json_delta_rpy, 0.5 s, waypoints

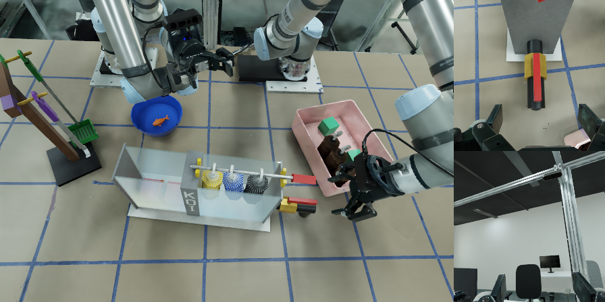R 495 8 434, 86 38 34, 41 -91 -4, 78. L 652 335 169, -6 -49 -87, -99 12 0, 87. Camera 874 6 796, -50 7 -87, 2 100 7

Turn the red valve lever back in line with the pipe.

{"done": true}
